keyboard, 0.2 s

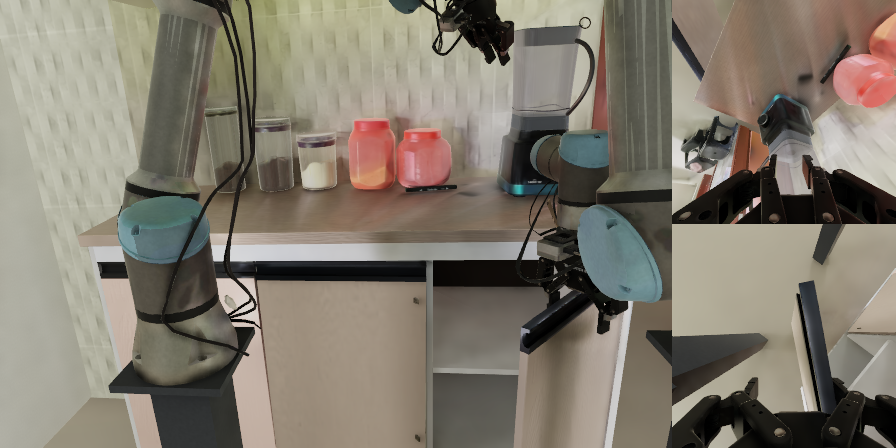R 388 439 719, 3 100 -3, -49 4 87, 87. L 359 0 1109, 49 78 40, -49 -13 86, 35. Camera 1019, -2 31 95, 100 6 0

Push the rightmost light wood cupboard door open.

R> d39 r5 s9 k6 q6 l5 L> d16 f9 s8 k1 q1 l4 x1
